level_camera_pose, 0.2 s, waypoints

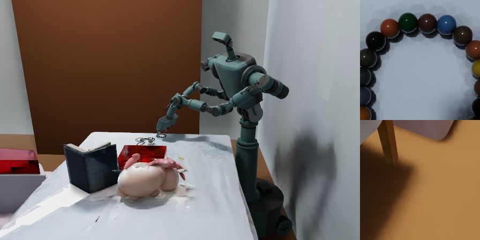R -85 751 2265, -73 63 -26, -36 -2 93, 86. L -122 820 1978, -36 90 26, 57 0 82, 76. Camera 837, 0 34 94, 100 0 0
R479688816427563474464498593086 L469705744464590526557500582076

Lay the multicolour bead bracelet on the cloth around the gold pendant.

R478688817427563474464498593086 L469705743464590525557500582070
